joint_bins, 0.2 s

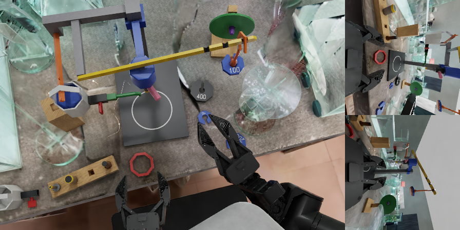R joints 17 -43 43 -103 -8 -44 -28, 347 -103 170, 90 39 20, 40 -92 -2, 29. L joints 38 30 -39 -119 8 -10 40, 270 85 57, 94 -12 -31, -11 -99 7, 82. Camera 200 16 977, 22 -5 -97, -23 -97 0

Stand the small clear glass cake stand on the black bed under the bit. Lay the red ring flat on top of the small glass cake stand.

144 98 122 128 107 114 133 83 130 120 129 140 112 125 131 227
